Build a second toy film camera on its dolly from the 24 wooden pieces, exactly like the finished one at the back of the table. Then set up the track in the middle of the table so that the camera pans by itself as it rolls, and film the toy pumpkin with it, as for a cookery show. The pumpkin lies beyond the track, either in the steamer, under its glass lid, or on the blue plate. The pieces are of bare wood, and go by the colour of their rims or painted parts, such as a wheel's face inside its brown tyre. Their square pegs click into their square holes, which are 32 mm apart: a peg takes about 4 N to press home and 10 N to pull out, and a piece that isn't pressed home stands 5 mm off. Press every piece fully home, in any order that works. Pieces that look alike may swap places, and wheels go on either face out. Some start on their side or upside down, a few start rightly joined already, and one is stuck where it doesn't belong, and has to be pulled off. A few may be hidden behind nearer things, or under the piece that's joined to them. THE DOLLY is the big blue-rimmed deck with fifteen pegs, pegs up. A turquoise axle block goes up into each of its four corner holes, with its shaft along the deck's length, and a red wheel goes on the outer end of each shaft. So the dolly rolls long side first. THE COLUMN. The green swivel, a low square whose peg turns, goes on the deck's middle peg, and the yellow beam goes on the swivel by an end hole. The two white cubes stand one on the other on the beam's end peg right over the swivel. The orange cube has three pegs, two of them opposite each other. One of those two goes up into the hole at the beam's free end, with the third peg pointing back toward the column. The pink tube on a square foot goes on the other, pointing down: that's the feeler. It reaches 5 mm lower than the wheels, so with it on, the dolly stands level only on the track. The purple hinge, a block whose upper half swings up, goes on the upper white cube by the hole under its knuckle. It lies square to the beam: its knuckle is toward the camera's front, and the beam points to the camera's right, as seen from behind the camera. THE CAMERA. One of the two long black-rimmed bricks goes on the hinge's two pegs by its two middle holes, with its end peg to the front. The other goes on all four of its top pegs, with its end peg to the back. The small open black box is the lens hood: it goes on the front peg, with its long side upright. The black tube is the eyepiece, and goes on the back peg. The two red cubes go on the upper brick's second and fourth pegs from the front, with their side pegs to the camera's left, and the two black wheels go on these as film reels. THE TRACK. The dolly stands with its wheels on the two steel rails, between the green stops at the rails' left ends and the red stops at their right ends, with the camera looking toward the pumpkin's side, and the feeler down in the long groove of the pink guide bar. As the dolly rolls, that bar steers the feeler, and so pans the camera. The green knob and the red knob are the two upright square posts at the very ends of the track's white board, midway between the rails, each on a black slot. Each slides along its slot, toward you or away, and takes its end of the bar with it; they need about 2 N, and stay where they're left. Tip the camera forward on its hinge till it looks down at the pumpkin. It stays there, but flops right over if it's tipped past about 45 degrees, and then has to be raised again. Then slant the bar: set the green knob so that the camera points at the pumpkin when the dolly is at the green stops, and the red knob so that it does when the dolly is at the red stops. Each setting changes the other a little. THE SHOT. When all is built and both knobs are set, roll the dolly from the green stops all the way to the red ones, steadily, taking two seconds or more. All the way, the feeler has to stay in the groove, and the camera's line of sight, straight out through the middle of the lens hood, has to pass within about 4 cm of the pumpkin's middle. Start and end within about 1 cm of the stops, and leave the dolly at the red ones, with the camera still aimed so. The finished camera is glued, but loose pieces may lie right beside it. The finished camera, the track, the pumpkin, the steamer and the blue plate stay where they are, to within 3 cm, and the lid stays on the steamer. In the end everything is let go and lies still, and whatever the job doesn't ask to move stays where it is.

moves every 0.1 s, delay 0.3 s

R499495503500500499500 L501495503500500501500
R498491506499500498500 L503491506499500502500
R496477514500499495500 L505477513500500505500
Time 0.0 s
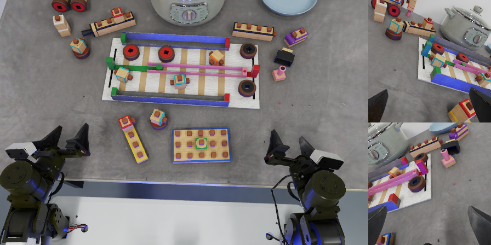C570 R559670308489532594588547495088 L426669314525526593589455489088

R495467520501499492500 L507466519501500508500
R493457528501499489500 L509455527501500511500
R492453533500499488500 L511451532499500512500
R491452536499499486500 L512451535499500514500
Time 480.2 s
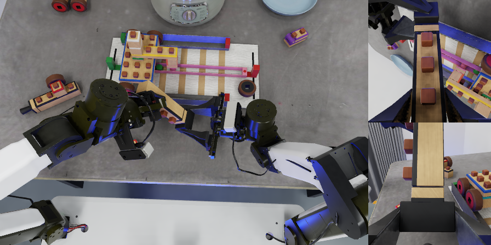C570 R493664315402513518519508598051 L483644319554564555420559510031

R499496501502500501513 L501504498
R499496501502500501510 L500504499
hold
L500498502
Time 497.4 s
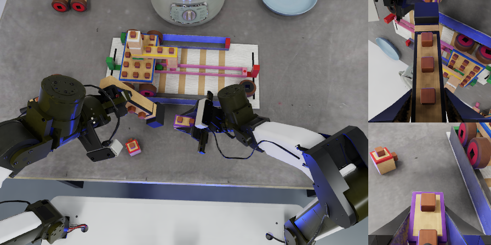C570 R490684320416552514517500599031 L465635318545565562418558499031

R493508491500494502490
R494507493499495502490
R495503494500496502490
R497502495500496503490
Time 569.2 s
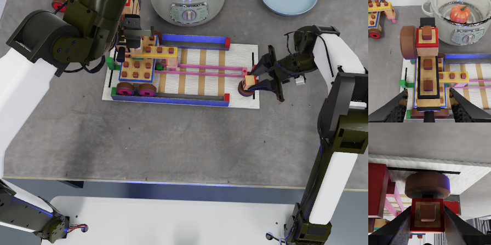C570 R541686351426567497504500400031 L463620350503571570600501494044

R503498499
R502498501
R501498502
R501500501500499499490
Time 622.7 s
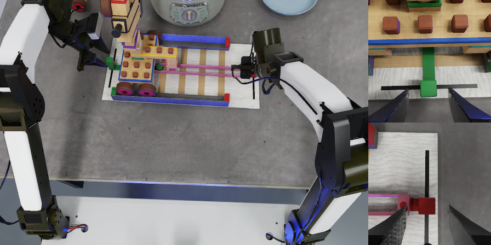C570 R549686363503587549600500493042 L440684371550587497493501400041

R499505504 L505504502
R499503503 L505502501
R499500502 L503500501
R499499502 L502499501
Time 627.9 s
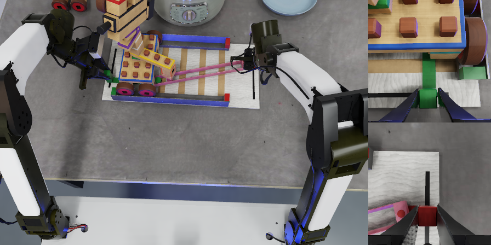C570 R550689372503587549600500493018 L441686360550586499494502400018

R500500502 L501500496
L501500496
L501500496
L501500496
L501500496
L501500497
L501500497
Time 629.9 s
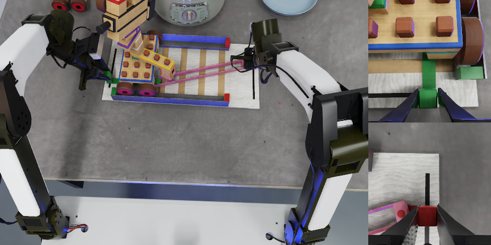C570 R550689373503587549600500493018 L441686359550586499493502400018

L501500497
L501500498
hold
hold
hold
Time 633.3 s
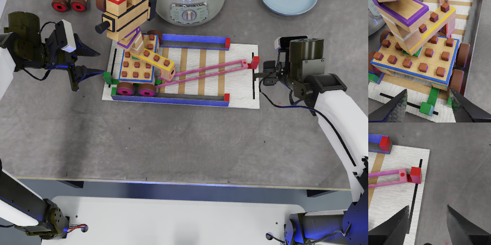C570 R557667353494578563600502507039 L442661354569567528526513404045

R507481480509491501500 L506473504508481487500
R507480480509491501500 L505473505508480487500
R507481480509490501500 L504472505508480487500
R506484482508491500500 L503471505508480487500
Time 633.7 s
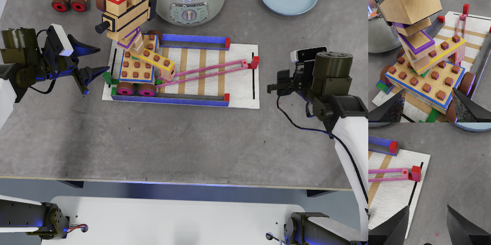C570 R561659344486569571598502517039 L447652352572550549549514414049

R504487483506492500500 L503471505509479487500
R501491488504494500500 L502472505508480487500
R499494492503495500500 L500474505507482488500
R499497495502496501500 L497478504507485490500
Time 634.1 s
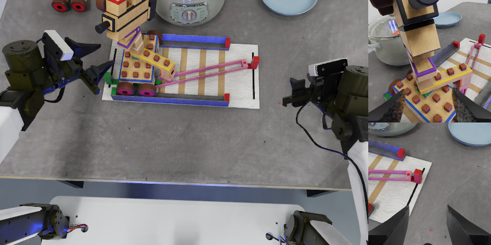C570 R565652337479561577597500526039 L451645351567535566567510427049

R499498496501497501500 L495484504505489494500
R497499497 L495485504504490495500
R497499498 L496486504504490495500
R497498499 L496486503505490494500
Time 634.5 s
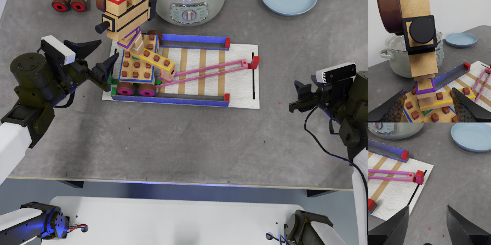C570 R566650335476558578596500530039 L454639351559523577579505439049

R497498499 L496486503505490494500
R497498499 L495487503504492496500
R497498499 L495487503504492496500
R497498499 L495487503504492495500
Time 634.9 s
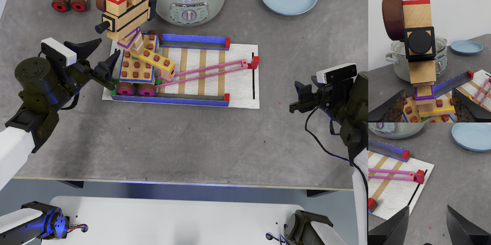C570 R566650335476559577595500530039 L455636350555519582583502444049

R498498499 L494488503504493496500
L493490503503494497500
L493492503503495498500
L494493503503496499500
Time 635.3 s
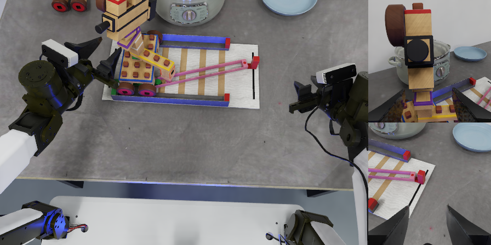C570 R565650335475558577595500531039 L456634350552515584585500448049

L494493503502496499500
L494493503502496499500
L493493503502496499500
L493492503503496499500
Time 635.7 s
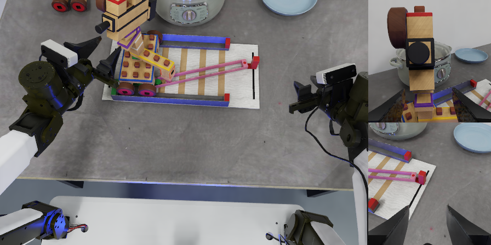C570 R565649334475558577595500531039 L455634350551514585586500449049

L494492503503496499500
L494492503503496499500
L494492503503496499500
L493492503503496499500
L493492503503495499500
L495494502502496499500
L495495503502497499500
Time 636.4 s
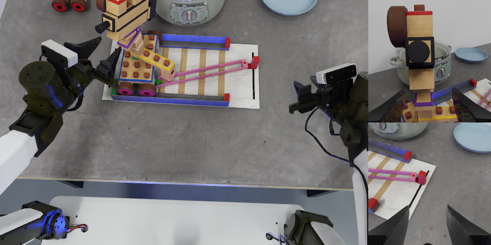C570 R565649334475558577595500531039 L455634350551515585586500449049

L496495502502498499500
L496495502502498499500
L496496502501498499500
L496496502501497499500
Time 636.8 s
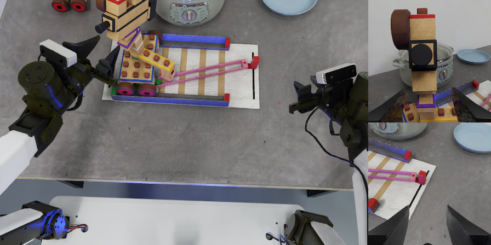C570 R565649334475558577595500531039 L455633351550514586587500450049

L497496502501497499500
L496496502501497499500
L496496502
L496496502
L496496502
L496496502
L497496501
L498496501
L499497501
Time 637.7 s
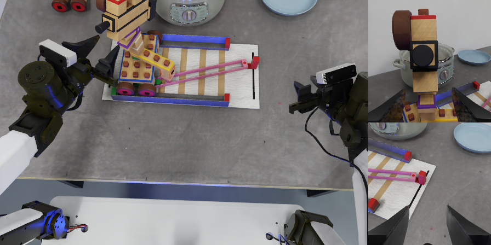C570 R565649334475558577595500531039 L455633351549513586587500451049

L499498501
L499498501
L500498503
L501498506
L503498512
L504498515
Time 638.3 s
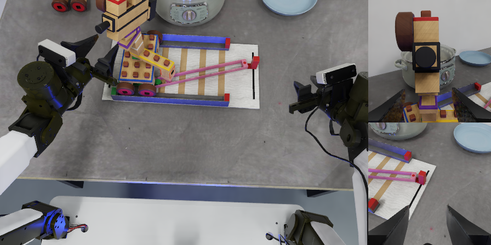C570 R565649334475558577595500531039 L454633351548513587587500452049

L503498511501499499500
L503498509
L503497509
L503498509
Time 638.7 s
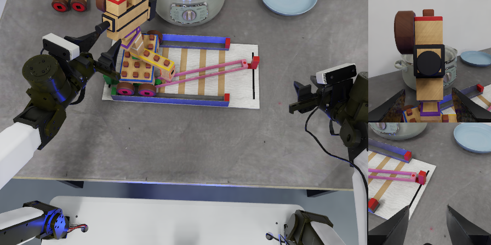C570 R565649334475558577595500531039 L455633355548513587588500452049

L503498508
L503498508
L503498508
L502498507
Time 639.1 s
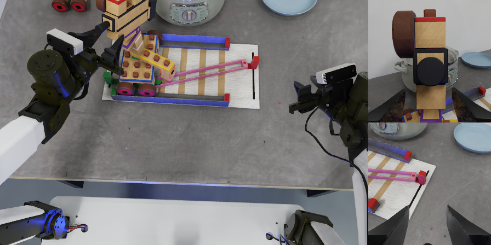C570 R565649334475558577595500531039 L457633358548513587588499452049

L501498505
L501499503
L501498502501499499460
L500498501501499499460
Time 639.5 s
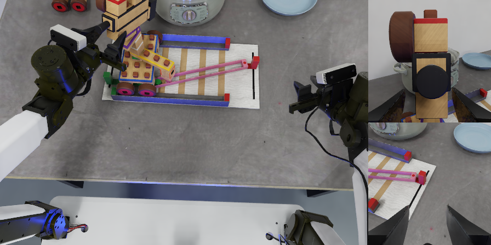C570 R565649334475558577595500531039 L458633360548513587588499452049

L500498501501500500465
L499499502501500500470
L499499501501500500470
L499498501501499500470
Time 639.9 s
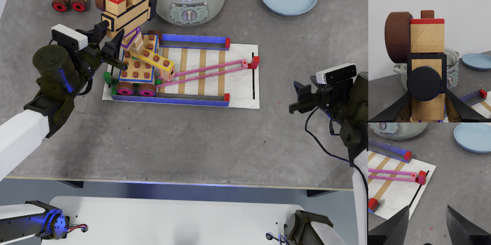C570 R565649334475558577595500531039 L458633360548513587588499452032

L499499501
hold
L499498501
L499498501
L499499501
L499499501
L499498501
L499499501
L499499501
L499499501
L499499501
L499498501
L498499501
L499499501
L499498501
L499498501
L499499501
L499499501
L499498501
L499498501
L499499501
L498499501
L498498501
L499498501
hold
L499498501
L499498502500500500490
L499498502498500501490
L500497502497500501490
L500497502496500502490
L499497502496500502490
L499498501497500502490
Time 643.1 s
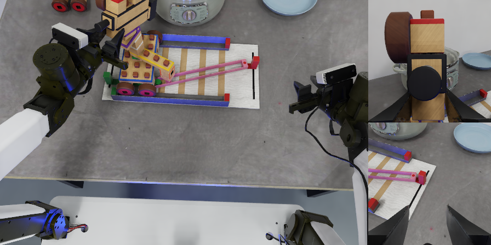C570 R565649334475558577595500531039 L459633361547514587588499452032

hold
hold
hold
hold
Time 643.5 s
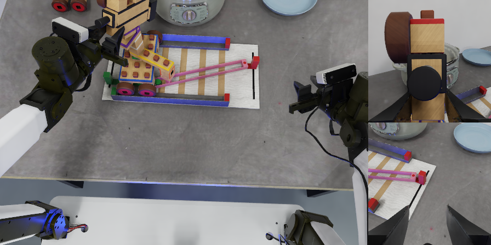C570 R565649334475558577595500531039 L459633362547518586588499452032

hold
hold
hold
hold
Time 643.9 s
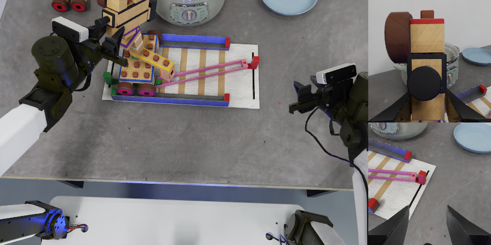C570 R565649334475558577595500531039 L459632362547519586588499452032

hold
L500499501500500500519
L500499501500500500519
L500499500500500500516
L502502499
L502502499
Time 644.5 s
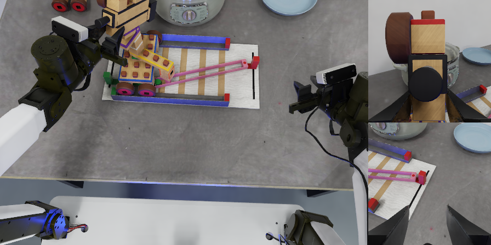C570 R565649334475558577595500531039 L458632362547519586588499452040

L502502499
L502503499
L502503499
L502502499
L502502498
L501502497
L499501494500501499500
L497501492
L495501487
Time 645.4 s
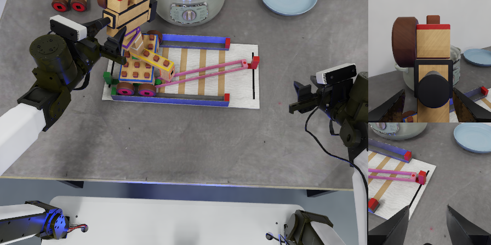C570 R565649334475558577595500531039 L458631362546518587588500453050

L494501482
L493509483497504500500
L493515486496507502500
L494526494495512504500
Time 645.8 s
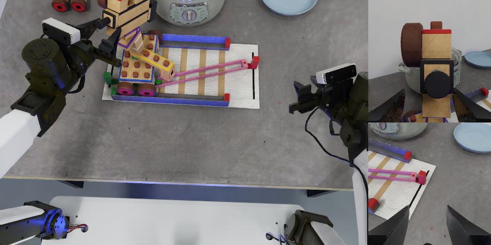C570 R565649334475558577595500531039 L456629360546517587589500454050

L495531500495516505500
L495537506494520506500
L496538508494522507500
L501525504497515505500
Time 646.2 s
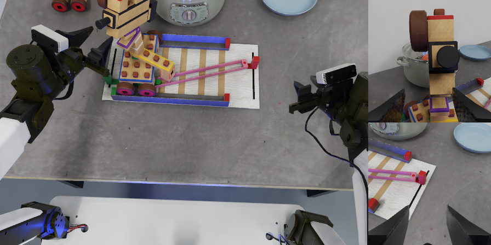C570 R565649334475558577595500531039 L450633356552520583585501447050

L501524503497515504460
L498529508496518505460
L498526505496514504465
L499527502496515504484
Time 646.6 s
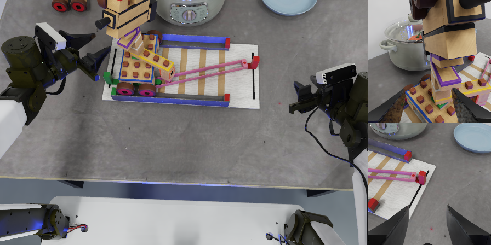C570 R565649334475558577595500531039 L447645360566529570572503431043

L498529506496518505500
L498526503495513503500
L499525500495513503500
L499522503496515503500
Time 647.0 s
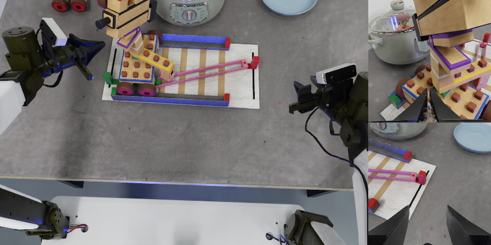C570 R565649334475558577595500531039 L445654364575536556559505419000

L498526503495514503500
L501519497495510501500
L502514497497508500500
L502512499497508500500
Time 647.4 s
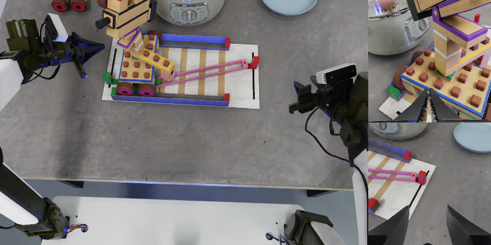C570 R565649334475558577595500531039 L443662368580543543545505411000

L501514499496508500500
L502513497496507499500
L502512497497506499500
L503509497497505499500
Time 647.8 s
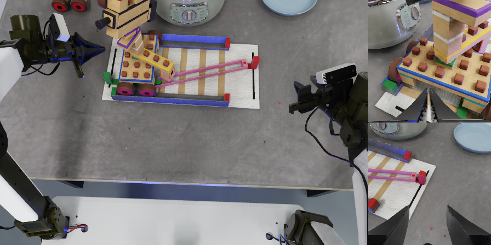C570 R565649334475558577595500531039 L442667369581547535537504407000

L503508497497505498500
L503509497496505498500
L502510497496504498500
L503507496497503498500
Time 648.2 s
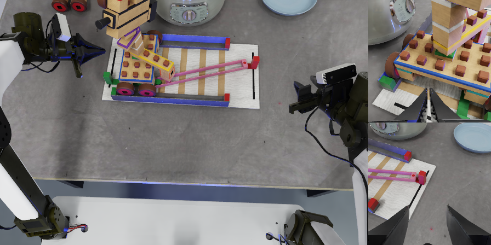C570 R565649334475558577595500531039 L441670370582549530532504405000

L504504496497502498500
L504503496497502498500
L504504496497501498500
L504504496497501497500
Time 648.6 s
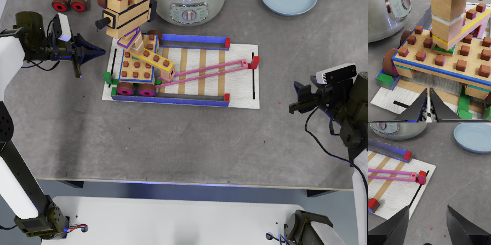C570 R565649334475558577595500531039 L440671370583550526528504404000

L504504496497501497500
L504504496497501497500
L504504496497501497500
L504504496497501497500
L504504495497501497500
L504504496497501497500
L504504496497501498500
L503504496497501498500
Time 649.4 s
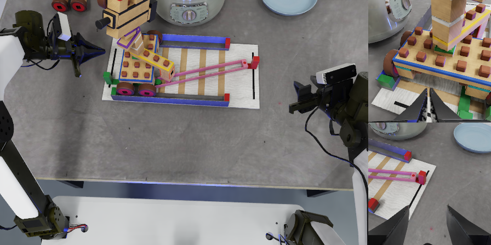C570 R565649334475558577595500531039 L440671370583550526528504404000

L503503497498501498500
L503502497
L503501497
L503502497
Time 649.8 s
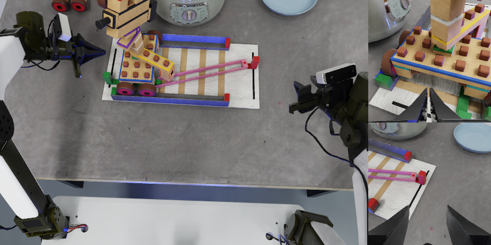C570 R565649334475558577595500531039 L441672370583550525528503404000

L503502497
L503502497
L503501497
L503502497
L503502498
L503502498
L502502498
L502502498
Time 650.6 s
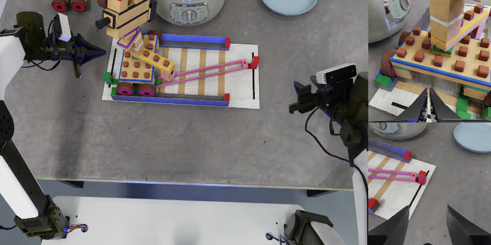C570 R565649334475558577595500531039 L441672370583549525527503404000

L502502498
L503503498
L505504499
L509507501
L513509502
L516512502
L516514502
L515514502497499500500
L515512502497499500500
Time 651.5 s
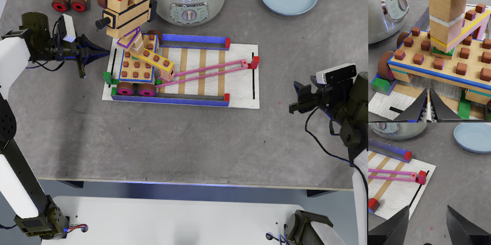C570 R565649334475558577595500531039 L443673371584548525527503404000

L514508501
L513506500
L511504499
L512504499
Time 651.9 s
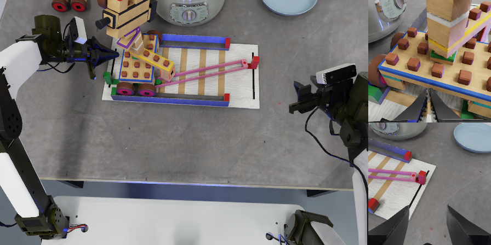C570 R565649334475558577595500531039 L449677371584548524527501404000

L513503498
L514502498
L514502498
L514501498
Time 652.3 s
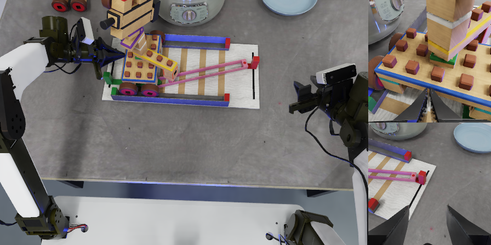C570 R565649334475558577595500531039 L453678372584548524527501404000

L514500498
L514500498
L515500498
L516500498
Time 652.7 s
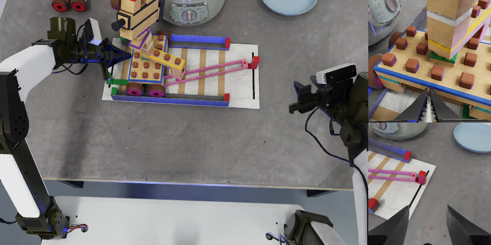C570 R565649334475558577595500531039 L458678371584549524527501404000

L516499498
L516499498
L516499498
L517499498
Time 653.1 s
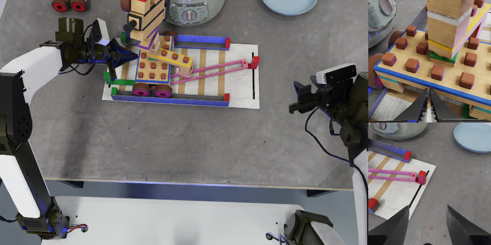C570 R565649334475558577595500531039 L463678371584549524528500404000

L517499499
L517499499
L517499498
L518500498
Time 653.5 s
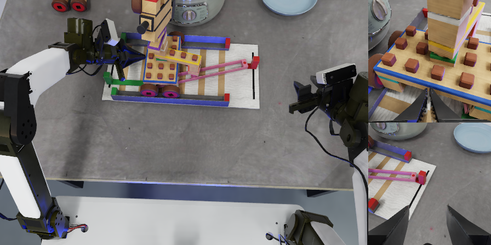C570 R565649334475558577595500531039 L469678370584549524527500404000

L519500498
L519500498
L519500499
L519501499499500499500
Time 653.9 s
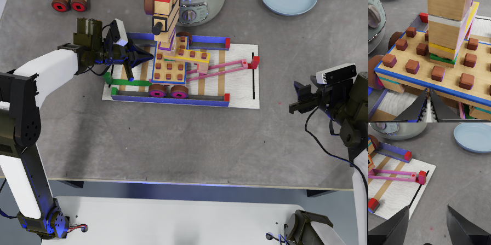C570 R565649334475558577595500531039 L475678370584549524528501404000

L520502499
L521502499
L521502499
L522502499
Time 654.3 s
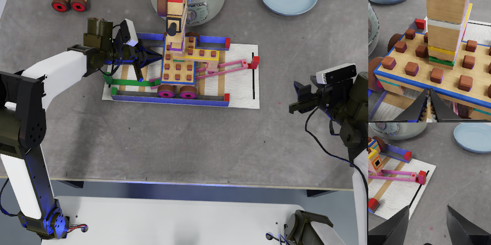C570 R565649334475558577595500531039 L481677369584549524527501404000

L522501499
L523501499
L521501500
L519501500
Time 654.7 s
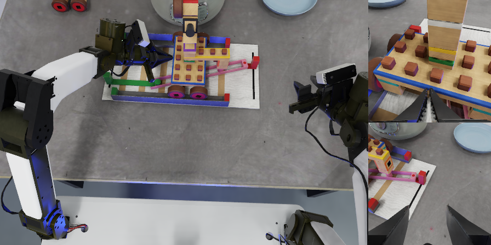C570 R565649334475558577595500531039 L489677368584549524527500404000

L515501500
L509501500
L508502501
L508502501
